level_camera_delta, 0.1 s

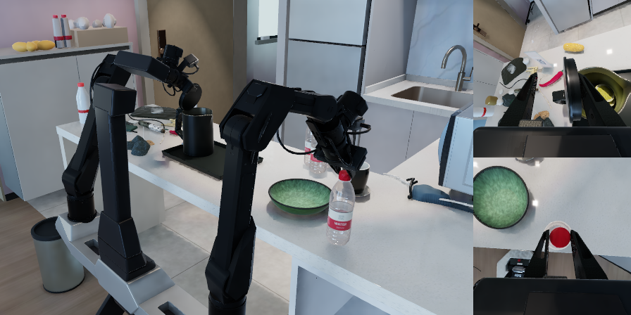R 270 429 932, 40 80 45, 74 1 -67, 30. L -187 356 1617, 37 39 84, 67 51 -54, 60. Camera 644, 0 38 92, 100 0 0

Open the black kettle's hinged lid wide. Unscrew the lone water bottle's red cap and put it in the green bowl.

R500499500501500500470 L469491517500499491499
